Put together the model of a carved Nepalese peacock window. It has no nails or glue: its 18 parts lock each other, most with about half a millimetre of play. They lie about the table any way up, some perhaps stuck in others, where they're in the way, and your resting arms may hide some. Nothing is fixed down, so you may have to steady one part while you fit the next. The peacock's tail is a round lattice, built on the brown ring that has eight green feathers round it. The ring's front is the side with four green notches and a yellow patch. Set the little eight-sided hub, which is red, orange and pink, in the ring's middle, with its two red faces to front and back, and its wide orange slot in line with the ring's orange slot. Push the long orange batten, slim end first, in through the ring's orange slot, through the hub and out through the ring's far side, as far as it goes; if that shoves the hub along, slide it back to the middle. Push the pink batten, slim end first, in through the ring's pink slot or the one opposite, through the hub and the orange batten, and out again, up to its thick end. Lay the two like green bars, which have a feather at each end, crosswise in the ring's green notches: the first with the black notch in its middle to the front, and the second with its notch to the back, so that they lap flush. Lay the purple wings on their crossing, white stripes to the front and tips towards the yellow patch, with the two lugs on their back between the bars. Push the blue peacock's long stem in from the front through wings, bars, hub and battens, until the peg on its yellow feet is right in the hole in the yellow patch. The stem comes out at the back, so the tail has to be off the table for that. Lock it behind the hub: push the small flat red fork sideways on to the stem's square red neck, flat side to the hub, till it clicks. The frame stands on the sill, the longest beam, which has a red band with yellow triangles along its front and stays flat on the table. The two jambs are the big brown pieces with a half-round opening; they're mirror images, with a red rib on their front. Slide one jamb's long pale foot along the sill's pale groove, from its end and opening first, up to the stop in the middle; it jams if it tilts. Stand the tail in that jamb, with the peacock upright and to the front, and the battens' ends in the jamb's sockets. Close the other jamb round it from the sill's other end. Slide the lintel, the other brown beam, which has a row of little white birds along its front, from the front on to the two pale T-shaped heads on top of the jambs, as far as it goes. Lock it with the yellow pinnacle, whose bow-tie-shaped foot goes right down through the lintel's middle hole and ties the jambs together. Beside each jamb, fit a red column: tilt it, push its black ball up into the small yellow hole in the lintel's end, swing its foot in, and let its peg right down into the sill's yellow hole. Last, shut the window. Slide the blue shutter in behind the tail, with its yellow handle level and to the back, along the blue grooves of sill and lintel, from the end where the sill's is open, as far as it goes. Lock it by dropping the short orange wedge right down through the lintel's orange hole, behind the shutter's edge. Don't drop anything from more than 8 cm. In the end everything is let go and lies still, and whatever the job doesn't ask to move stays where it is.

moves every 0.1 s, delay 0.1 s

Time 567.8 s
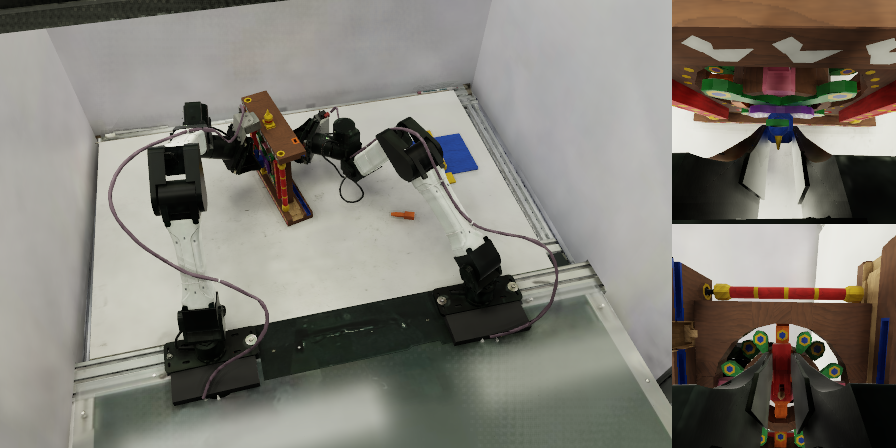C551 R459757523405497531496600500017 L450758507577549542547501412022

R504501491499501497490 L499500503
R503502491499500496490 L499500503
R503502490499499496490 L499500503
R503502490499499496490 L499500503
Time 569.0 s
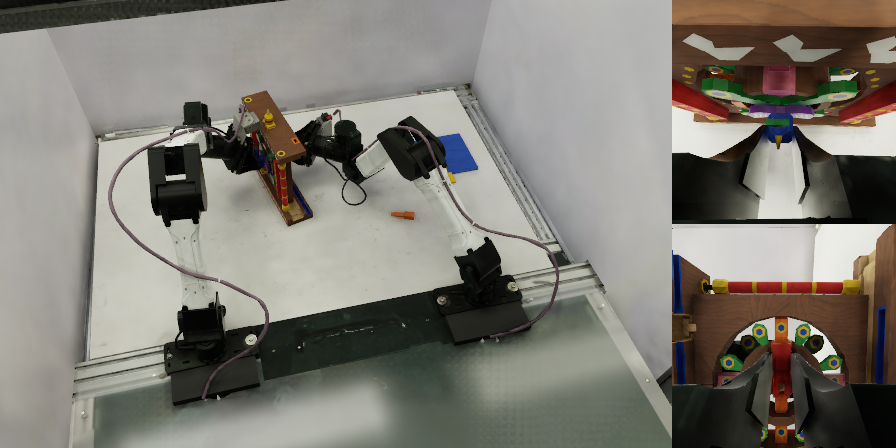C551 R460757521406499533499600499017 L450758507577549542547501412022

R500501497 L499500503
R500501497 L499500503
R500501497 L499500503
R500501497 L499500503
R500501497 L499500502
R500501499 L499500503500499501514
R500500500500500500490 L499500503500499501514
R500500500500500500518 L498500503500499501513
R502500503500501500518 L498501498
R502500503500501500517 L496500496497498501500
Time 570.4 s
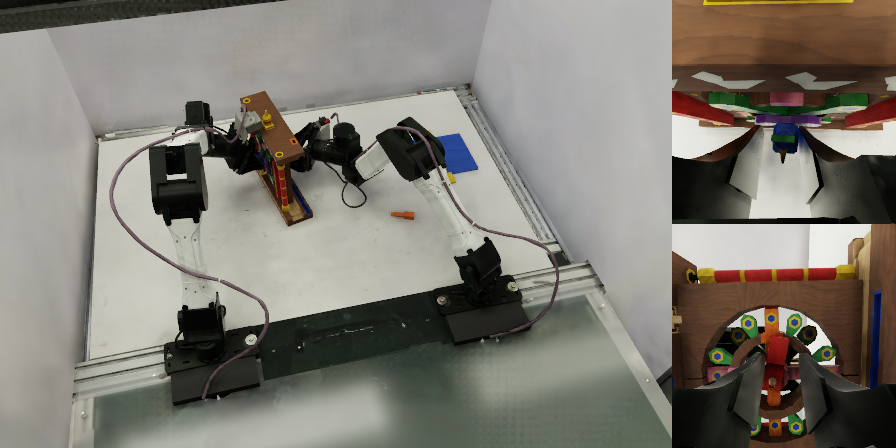C551 R459760518405502530501600497034 L451758509577548543547503412035

R502492510502504502500 L499499496
R501492508502503502500 L500498497
R501492508502503502500 L500498499
R501492507502503502500 L500497500
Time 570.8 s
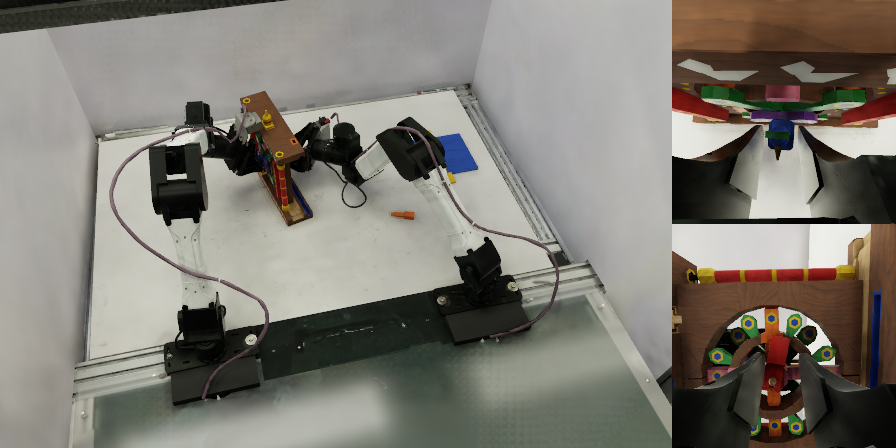C551 R459760518405502530501600497034 L450759507576550541547500412035

R501492507502502502500 L500497500
R501493506501502502500 L500496501
R501493505 L500497501
R501496503 L500497501
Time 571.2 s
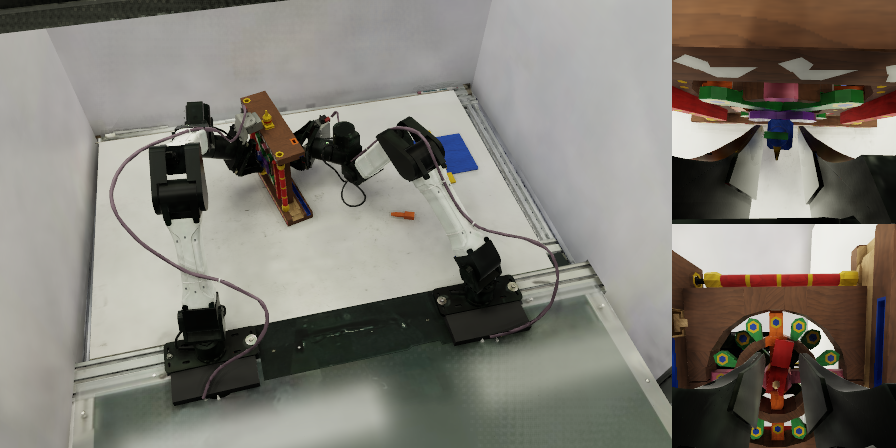C551 R459758519405500532500600499034 L450759507576550541547500412035

R501498501 L500497501
L500497501
L500497501
L500497501
L500497501
R509501498 L494489497
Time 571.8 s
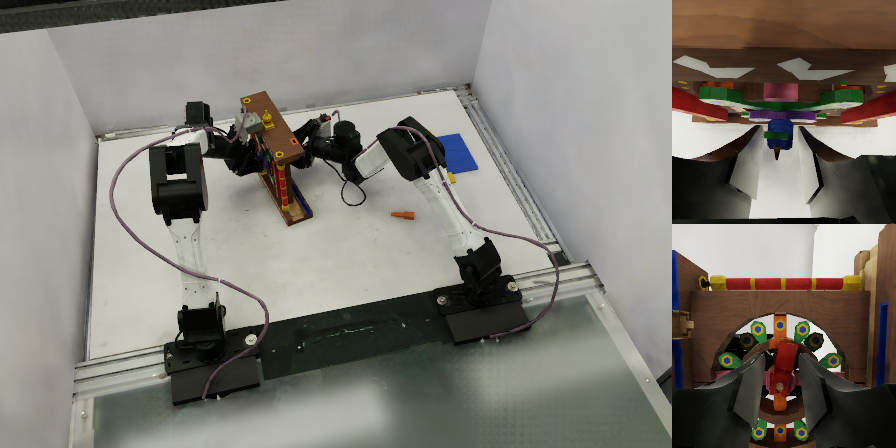C551 R459758520405500532499600499034 L450759507576550541547501412035

R518502497500501500500 L488481493501500498500
R530503496 L482470487
R538505492 L477463482501498497500
R550503492501501497500 L484458469500495497516
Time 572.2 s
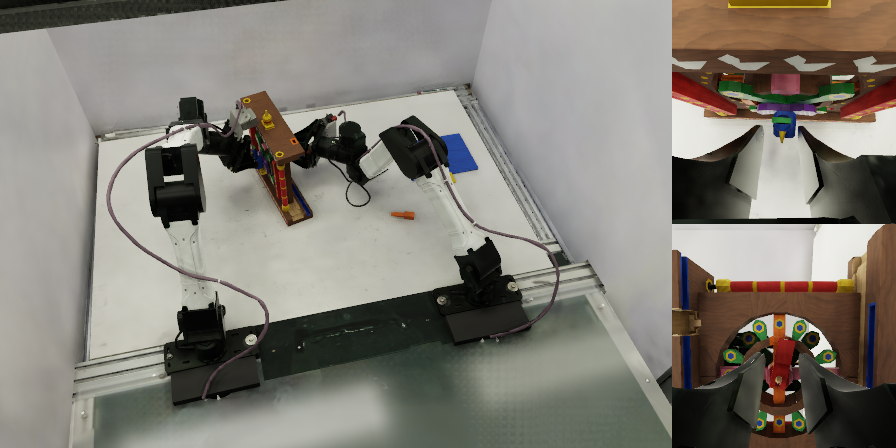C551 R466759522407500536499600499034 L445751506575549544549505413035

R560500493503501495500 L494456457500492497516
R568501504506505489505 L514466443499487494512
R571502517511508484505 L527480435498481491500
R567508531513511476500 L529496443498478489500
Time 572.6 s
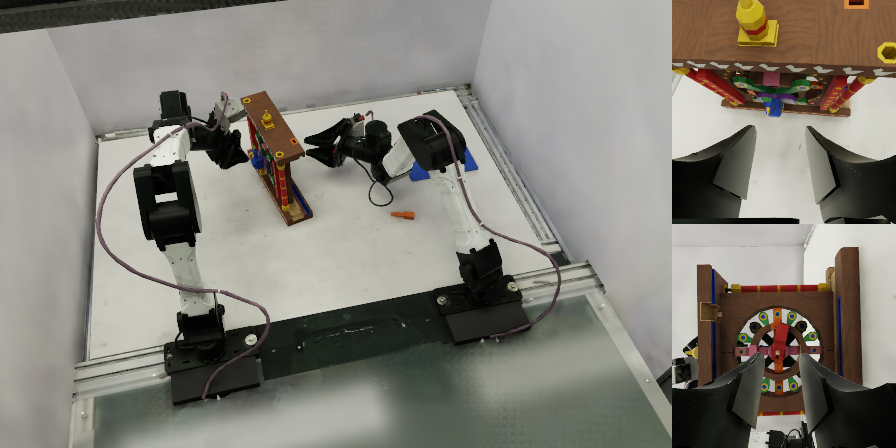C551 R486756526410503544504600502038 L445735490571545554557509418050

R562519537512512469500 L527502457500478487500
R560531538508512461500 L517503476502481488500
R560537540506512457500 L507507487501483488500
R566535540505511452500 L501508498499487491500
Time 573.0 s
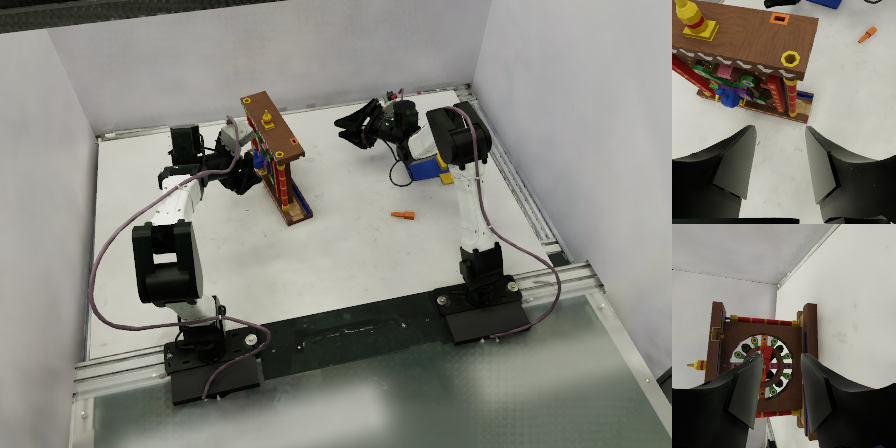C551 R503756539419515557527595513038 L453733475566537565568506427050

R573532536504509449500 L500509504498491494500
R580531523500505445500 L500511507497494496500
R585531512496502443500 L500514506496496498500
R589532496491497442500 L500516504496497498500
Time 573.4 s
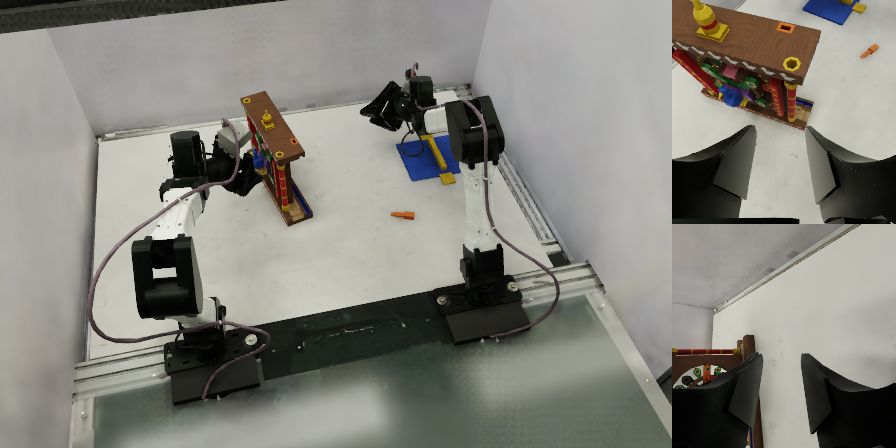C551 R527759556443543570570570514038 L453731475563532571574504432050

R592532484487493442500 L501517503496498499500
R592532471482489444500 L501516503496498499500
R590530464479485446500 L500512503496499499500
R575537463478484455500 L499506502
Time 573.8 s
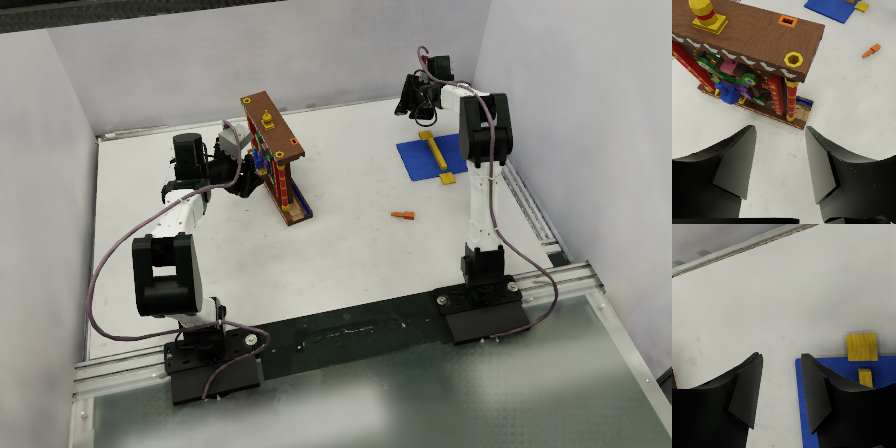C551 R554761557470568567595529513038 L453735475562534571575501434050

R559546466477484463500
R535555472479488475500
R518561478481491484500
R507552480484493491500
